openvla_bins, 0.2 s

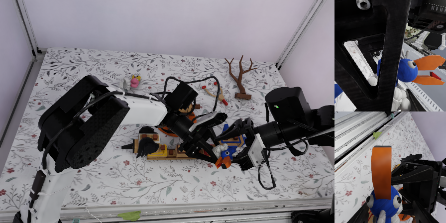R 153 100 619, -83 36 42, -46 -87 -15, 64. L 133 117 626, 76 63 -17, -49 38 -78, 43. Camera 699, 15 -62 -77

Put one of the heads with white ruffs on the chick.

128 128 128 128 128 128 175 120 129 130 131 132 130 82
